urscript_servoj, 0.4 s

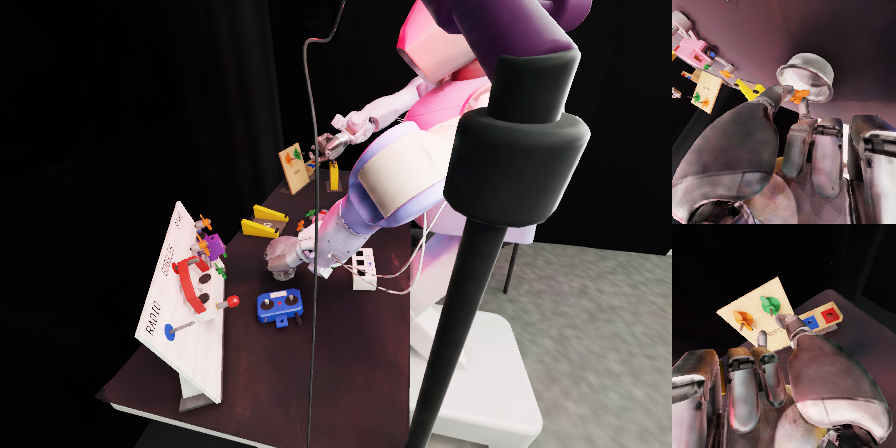R joints 66 -80 9 104 134 -12 3, 510 -355 171, 97 -22 -13, -17 -93 32, 26, tips -51 -71 199, -47 -104 198, -28 -75 101, -8 -76 93, 11 -84 84. L joints 96 -48 -47 94 -57 -43 -20, 486 204 39, 25 -44 -86, 87 49 1, 15, tips -44 84 192, -44 107 192, -28 79 96, -7 80 91, 13 87 82. Camera 236 816 597, 12 -82 -55, -99 -15 0
servoj([1.1444, -1.3958, 0.1502, 1.8135, 2.3396, -0.2167, 0.0580]) # right
rq_move(185) # right
set_thumb([-0.051, -0.071, 0.199]) # right
set_index([-0.047, -0.104, 0.198]) # right
set_middle([-0.028, -0.075, 0.101]) # right
set_ring([-0.008, -0.076, 0.093]) # right
set_little([0.011, -0.084, 0.084]) # right
servoj([1.6816, -0.8415, -0.8280, 1.6448, -0.9953, -0.7436, -0.3512]) # left
rq_move(217) # left
set_thumb([-0.044, 0.084, 0.192]) # left
set_index([-0.044, 0.107, 0.192]) # left
set_middle([-0.028, 0.079, 0.096]) # left
set_ring([-0.007, 0.080, 0.091]) # left
set_little([0.013, 0.087, 0.082]) # left

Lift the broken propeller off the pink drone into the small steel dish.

rq_move(178) # right
set_thumb([-0.051, -0.071, 0.198]) # right
servoj([1.6597, -0.8312, -0.8217, 1.6250, -0.9918, -0.7494, -0.3422]) # left
rq_move(238) # left
set_thumb([-0.044, 0.083, 0.192]) # left
